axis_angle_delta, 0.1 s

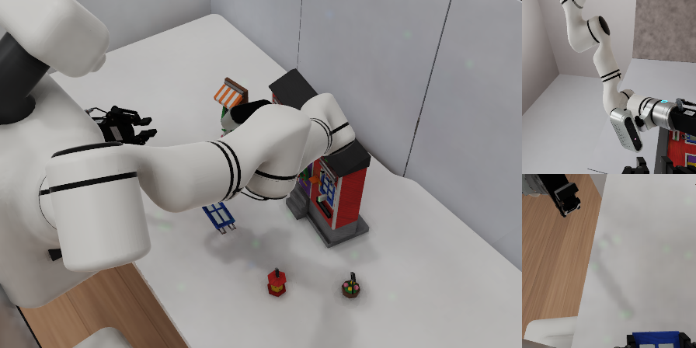R 278 37 107, -37 54 -76, 92 13 -36, 46. L 223 147 235, 59 -74 31, 9 -32 -94, 20. Camera -104 -627 989, 41 54 -73, 80 -60 0

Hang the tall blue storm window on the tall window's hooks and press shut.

right position: 0.4 0.3 3.0; rotation: 0.14 0.61 -0.78 9.6; gripper: 4.3
left position: 0.0 0.0 0.0; rotation: 0.69 0.69 -0.22 0.1; gripper: 2.0
